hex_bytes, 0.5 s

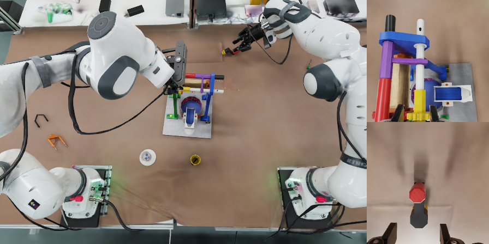R 276 859 762, -68 73 2, -3 0 -100, 51. L -29 588 354, 42 89 15, -8 20 -98, 30. Camera 930, -3 94 33, 100 3 0

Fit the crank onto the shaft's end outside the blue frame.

800800910800800800656800800800800800800A8A
